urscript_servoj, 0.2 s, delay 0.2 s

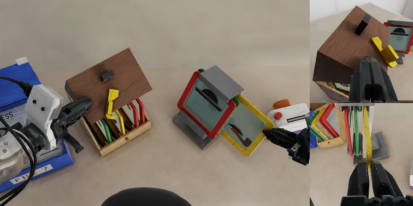R joints -23 -71 9 22 66 29 61, 320 -223 126, 50 78 -37, 66 -62 -42, 5. L joints -13 89 16 -31 -97 36 -3, 306 141 234, 75 -58 -31, -60 -80 2, 0. Camera -3 -3 859, 45 3 -89, 7 -100 1
servoj([-0.4097, -1.2429, 0.1624, 0.3789, 1.1543, 0.5056, 1.0607]) # right
rq_move(240) # right
servoj([-0.2225, 1.5507, 0.2748, -0.5374, -1.6958, 0.6320, -0.0523]) # left
rq_move(255) # left

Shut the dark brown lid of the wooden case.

servoj([-0.5792, -1.1444, 0.2364, 0.3816, 1.1199, 0.5784, 0.9485]) # right
rq_move(255) # right
servoj([0.0547, 1.1876, 0.2471, -0.8979, -1.3686, 0.5479, 0.2003]) # left
